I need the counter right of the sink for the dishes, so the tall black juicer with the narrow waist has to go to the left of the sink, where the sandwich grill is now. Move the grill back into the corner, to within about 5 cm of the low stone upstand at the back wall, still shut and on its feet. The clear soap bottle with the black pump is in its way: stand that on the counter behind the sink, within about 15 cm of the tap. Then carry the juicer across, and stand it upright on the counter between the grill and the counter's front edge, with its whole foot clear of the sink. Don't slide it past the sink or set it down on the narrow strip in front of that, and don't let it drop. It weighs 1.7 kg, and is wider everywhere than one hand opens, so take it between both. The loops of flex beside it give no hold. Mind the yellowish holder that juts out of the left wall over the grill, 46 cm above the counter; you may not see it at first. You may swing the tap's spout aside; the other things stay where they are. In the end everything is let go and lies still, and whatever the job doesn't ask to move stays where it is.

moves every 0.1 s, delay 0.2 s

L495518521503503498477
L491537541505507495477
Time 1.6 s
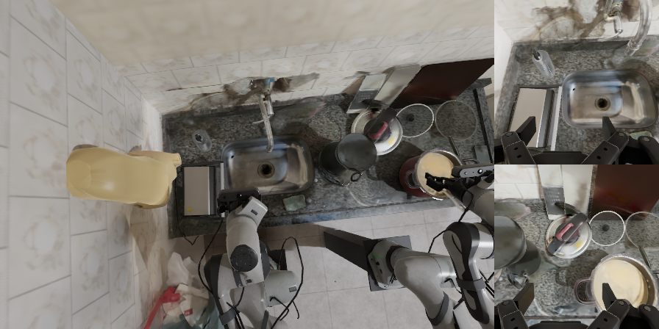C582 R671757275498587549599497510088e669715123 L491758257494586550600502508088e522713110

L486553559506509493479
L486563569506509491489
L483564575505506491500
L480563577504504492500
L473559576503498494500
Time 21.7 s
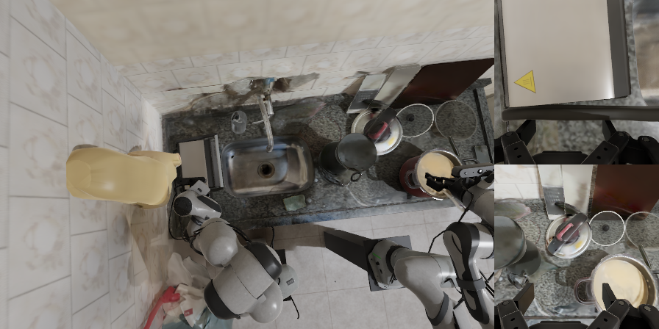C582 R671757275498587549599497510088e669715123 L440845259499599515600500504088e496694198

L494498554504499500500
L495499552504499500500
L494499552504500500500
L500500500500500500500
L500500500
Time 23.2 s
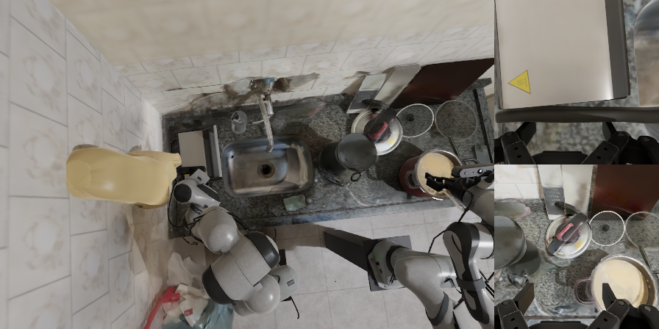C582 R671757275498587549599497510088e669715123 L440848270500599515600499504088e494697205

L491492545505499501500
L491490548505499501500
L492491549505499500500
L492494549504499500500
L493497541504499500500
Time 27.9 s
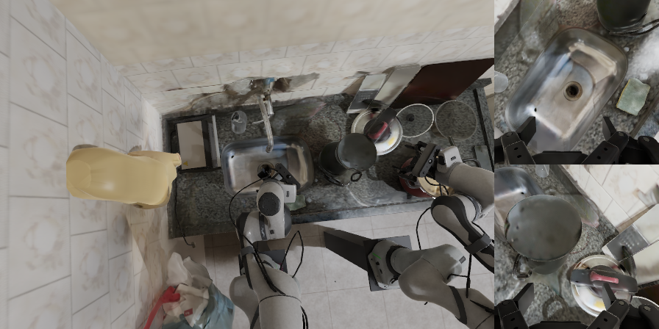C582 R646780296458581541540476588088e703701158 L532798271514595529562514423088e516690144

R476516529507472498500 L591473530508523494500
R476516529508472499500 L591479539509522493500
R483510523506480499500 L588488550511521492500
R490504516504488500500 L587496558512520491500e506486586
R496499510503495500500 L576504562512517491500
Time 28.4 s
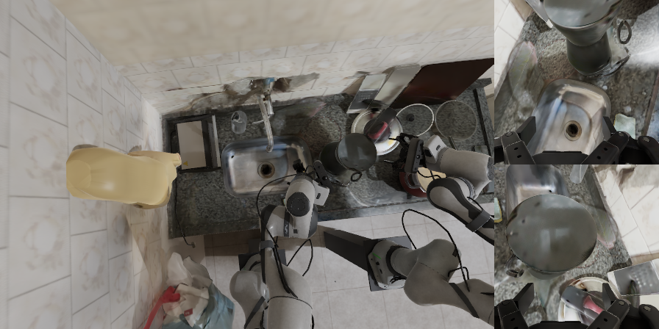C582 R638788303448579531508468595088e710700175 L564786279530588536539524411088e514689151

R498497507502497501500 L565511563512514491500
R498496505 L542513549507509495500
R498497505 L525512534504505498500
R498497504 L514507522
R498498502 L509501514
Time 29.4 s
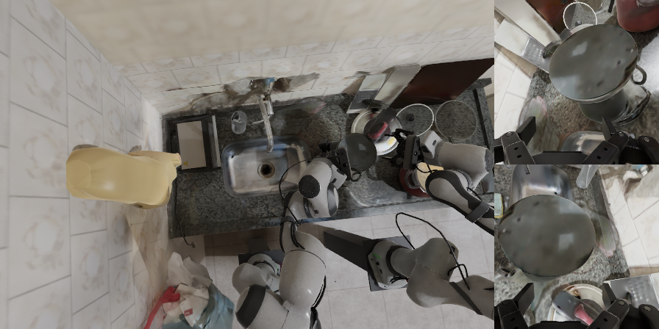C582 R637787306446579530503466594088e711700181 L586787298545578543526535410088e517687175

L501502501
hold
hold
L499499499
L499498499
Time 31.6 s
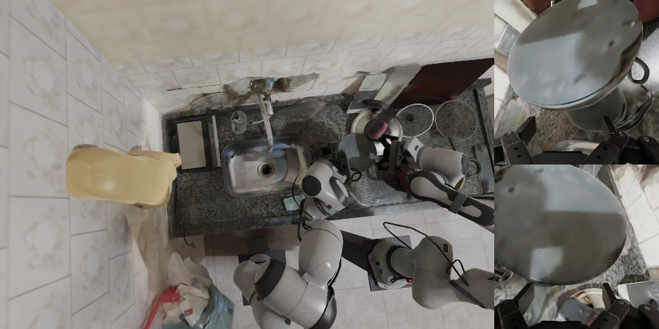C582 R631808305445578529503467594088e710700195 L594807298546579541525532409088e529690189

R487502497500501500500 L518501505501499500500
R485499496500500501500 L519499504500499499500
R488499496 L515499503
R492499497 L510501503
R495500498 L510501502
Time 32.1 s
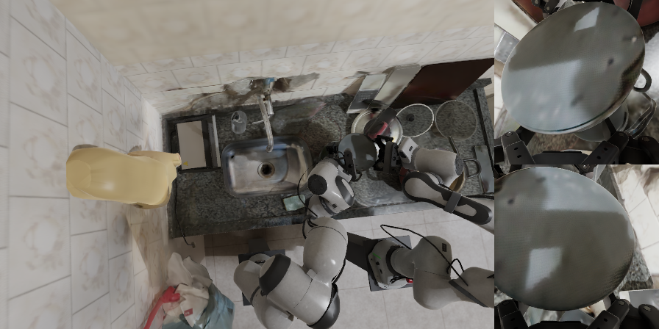C582 R627808304444578529501466594088e709700197 L598807299546579541524533409088e531691191

R497500498 L510501502
R497500498 L510501502
R497500498 L510501502
R497499499 L509501502
R497499499 L509501501
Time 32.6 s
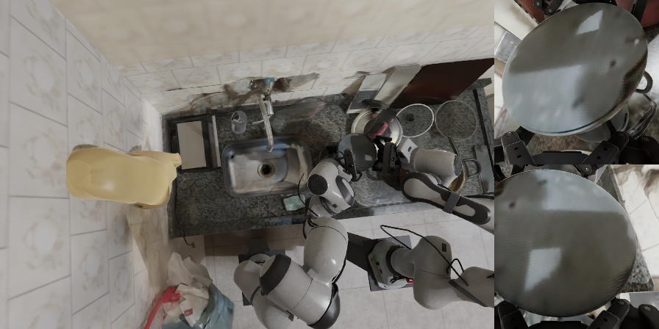C582 R626808304444578529502466594088e709699197 L598807299546579541526533409088e531691191

R497499499 L508501500
R497499499 L508501500
R497499499 L508501500
R497499499 L508501500
R497499499 L508501500
R497499499 L508501500
R497499499 L508501500
R497499499 L508501500
R497499499 L508501500
R483486497500499503500 L520478500501503496500
R470474495500499506500 L532456500502504493500
R469463494500501506500 L530445499502506493500
R467453493501502506500 L526435497502507493500
R461445488501503506500 L518428491502508492500
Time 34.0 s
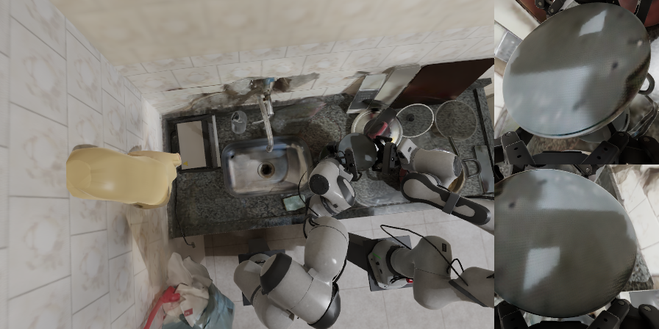C582 R627807304445578530504466594088e708699196 L599806300545579542525534409088e530691190

R454443482500502506500 L510425483501509492500
R445444474499501506500 L500426472500509492500
R438446469499500506500 L492427465499508492500
R429448464499498505500 L482430457499506493500
R424449461499497505500 L476432452499505493500
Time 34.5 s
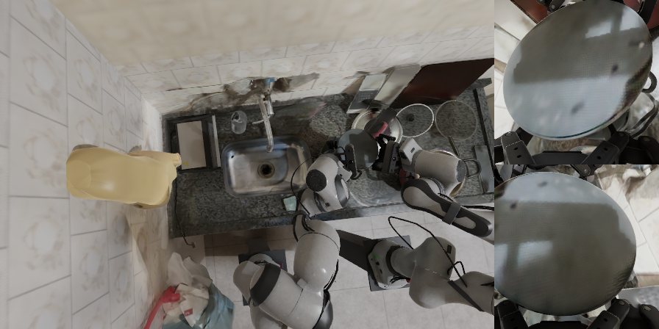C582 R621794303448577536512464593088e704696188 L592793301547578541520536409088e523688182

R417451459499496505500 L470434447499504492500
R413452457499495505500 L466436444500503492500
R408453456500494504500 L462439442500502492500
R406454456500493504500 L459441441500501493500
R402455457500492503500 L457443442501500493500
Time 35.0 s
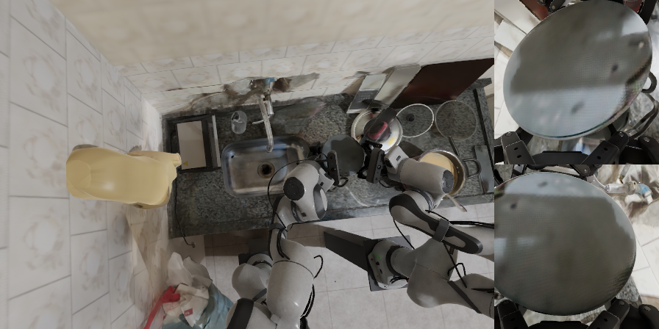C582 R599783292447577536512465593088e698693183 L571782291547578540520535409088e510688162

R398456459501491503500 L454444444501498493500
R395457461501490502500 L452447446501497493500
R393459463501489502500 L451449448502496493500
R392459465501487501500 L451450450502494493500
R391460466501485501500 L452451452502492493500
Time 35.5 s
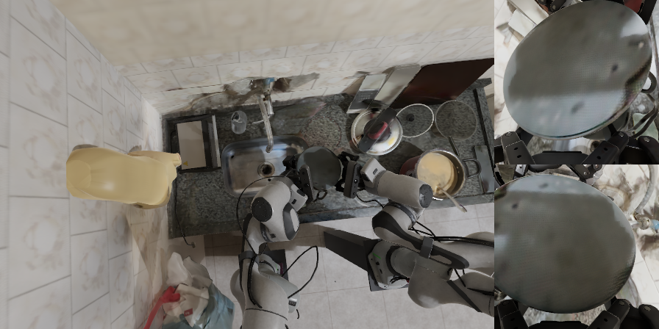C582 R572773279443575533508466594089e690690185 L544772277546578542524535409088e503696134

R390462467501484500500 L453453455502491493500
R390463468501483500500 L454455458502490493500
R389467469502482500500 L454460462502490493500
R389471470502481500500 L455463466502489493500
R388476472502481500500 L455470471502489493500
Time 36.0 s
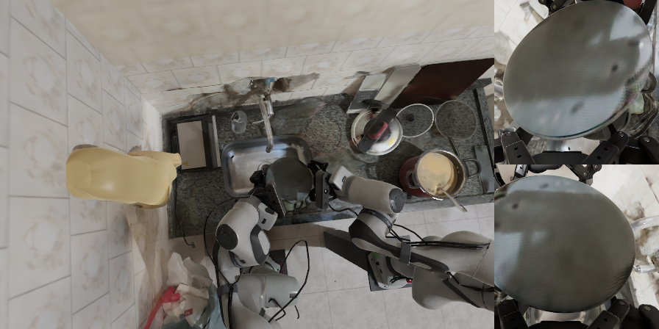C582 R543764270438575524495466594089e675687191 L515764263539579548537534414088e510708114

R388481473502480500500 L456474475502489494500
R388486475502480501500 L456479480503489494500
R387491475502480501500 L456484484503490494500
R387496476501480501500 L456490487503490494500
R387500476501480502500 L456494490503491494500
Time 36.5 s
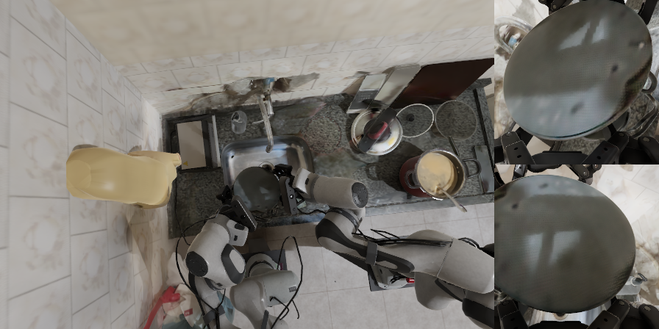C582 R513763264436576512478466591089e651689195 L487763253529579554553534422088e520714109

R387506477500480502500 L456499495503491494500
R388511480500480503500 L457503500504490495500
R391520481500479503500 L459512505504490495500e485489509
R393528482500478504500 L461519508504490496500e481487511
R398533480499478504500 L464525510504490496500
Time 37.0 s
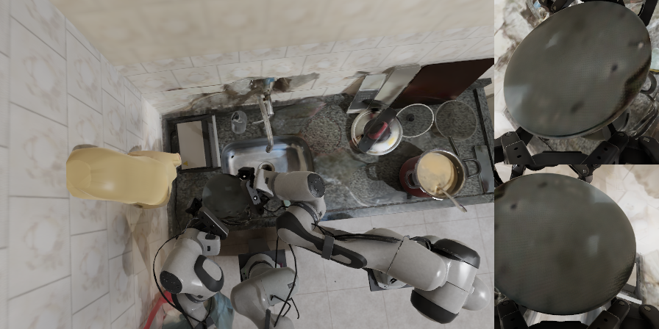C582 R484769261435576500461467586089e625700199 L461769245518579558566534433088e523710113

R402536478498478505500 L467528511505490496500
R412539475498479505500 L473533513505492497500
R420541473497480505500 L479536514506493497500
R434538473497482505500 L488533517506495497500
R446532473497484505500 L496529520507497497500
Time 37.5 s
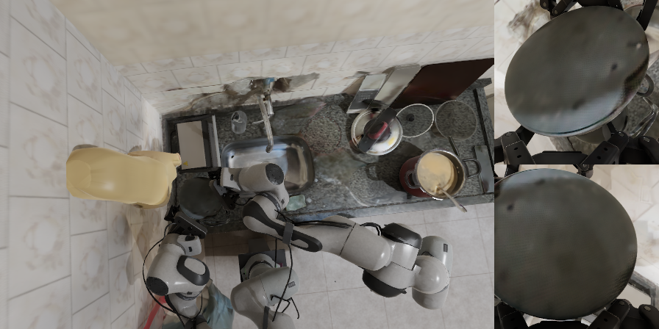C582 R459788261437577490448467578089e603721207 L439786241508580560577533445088e517703121

R460521473497486505500 L506518523508500496500
R471513473497488504500 L513510525509501496500
R479505474497490504500 L519501526510503496500
R485501474497491504500 L522496527510503496500
R489501477497491503500 L522496525509503497500
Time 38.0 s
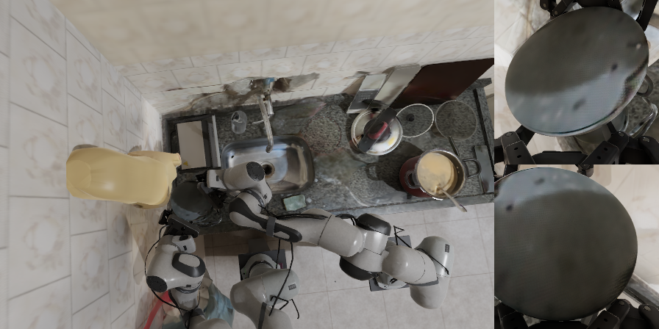C582 R450803260437577485442467575088e595739213 L432801239503581559580533450088e508698127

R491503481497492503500 L520497523508503497500
R496505490499493502500 L513500515506502498500
R500507499500494501500 L507503507504501499500
R500502500500495501500 L508499508504501499500
R501502501500495501500 L509498509504501499500
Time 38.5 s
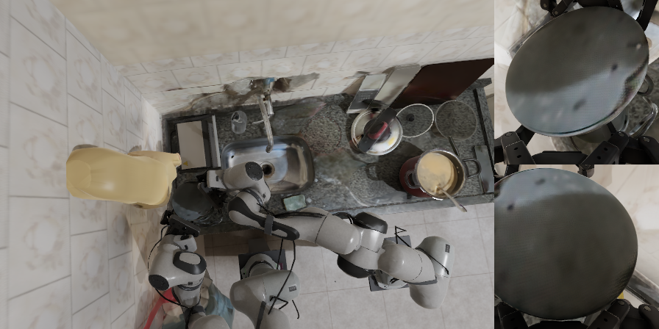C582 R450807259438577484441468574088e594741213 L431806238503580559581533451088e505698129

R501503502500495501500 L511498510504502499500
R502503502500495501500 L511498510504502499500
R502503503500496501500 L511498510504502499500
R502503503500496500500 L512498510504502498500
R502503503500496500500 L512498510504502498500
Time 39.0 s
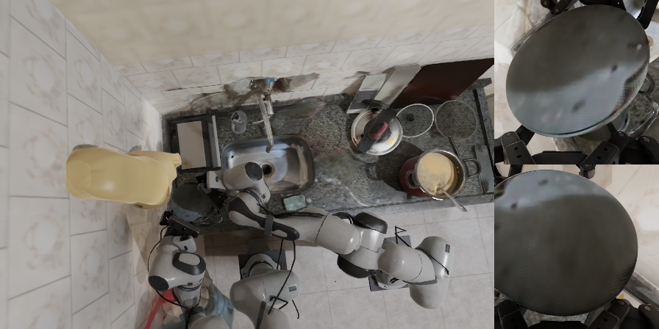C582 R450807259438577484440467573088e594741214 L431806238503580560581533451088e505698128

R501503502 L512498510504502498500
R501503501 L512498510504502498500
R501503501 L512498509503502498500
R500502500 L512499509503502498500
R500502500 L512499509503502498500
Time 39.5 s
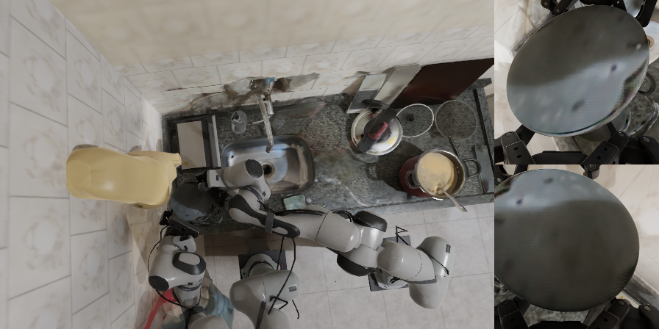C582 R450808260438576481438467571088e594742215 L431806238503580560581534452088e505698128

L512499509503502498500
L512499509503502498500
L512499509503502498500
L512499509503502498500
L512499509503502498500
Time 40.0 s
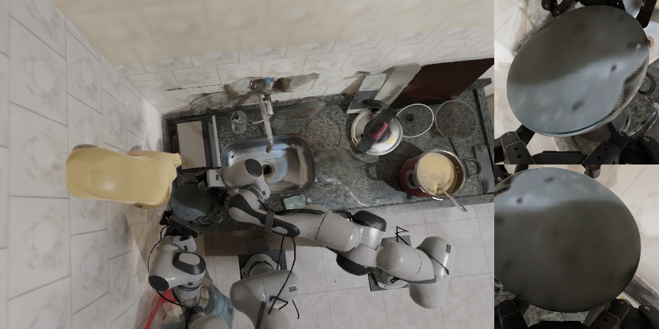C582 R450808260438576481438467571088e594743215 L431806238503580560581534452088e505698128

R504501504 L508499503502500498500
R507501508 L503500498502498499500
R510500512 L499500492501496499500
R514499516 L495501487500495499500
R518492520 L492496479501493499500
R522485523501500499500 L490491473501491499500
R524479523 L491482466502490498500
R526474523501500498500 L494477459503490497500
R522479516 L501482467502493497500
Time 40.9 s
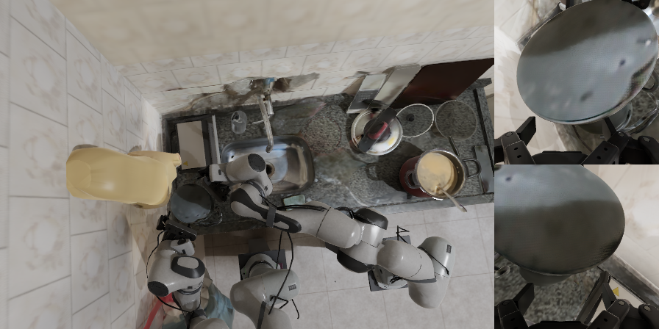C582 R453806267438576482438466571088e595742217 L426804232497580560585534459088e509698127

R519487509501500497500 L507489477501497497500
R515495503502500497500 L512497488
R513500501502500497500 L514503493499501497500
R513501500502500497500 L514506494498501497500
R512500501502500497500 L513506493498501497500
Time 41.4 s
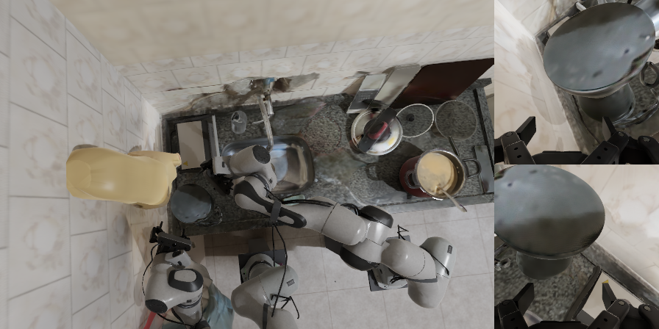C582 R455801271437576482439467572088e597739219 L423798226493578563587535466088e517700124

R511500500502500497500 L510504494
R510503500 L507502495
R509508499 L504500497
R506511500 L502499499
R503510501
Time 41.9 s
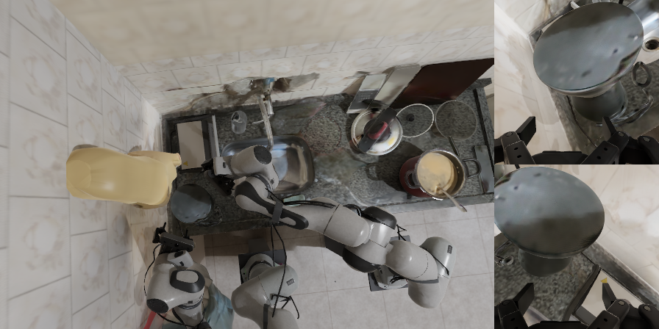C582 R458799271439577483438466570088e598736218 L426799224496579561588532465088e519701123

R500506502
R497501502
R496499501
R496498501
R497499501
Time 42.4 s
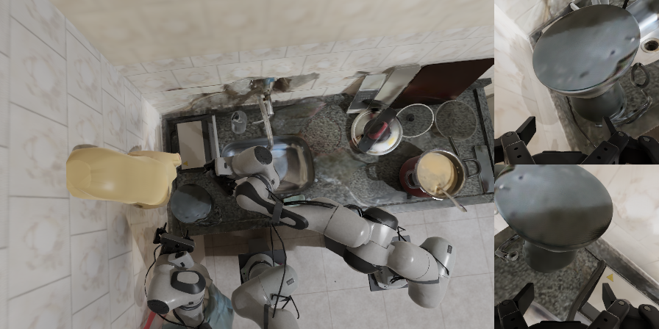C582 R459801271440578483437467571088e598735218 L426799224496579562588532465088e520701122

R498499501
R498499501
R498499501
R498499501
R498500501
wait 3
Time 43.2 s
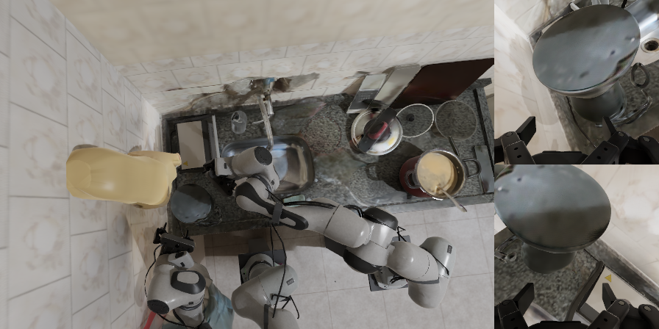C582 R459801271440578483438467571088e598735218 L426799224496579562588532465088e520701122

hold
hold
hold
hold
hold
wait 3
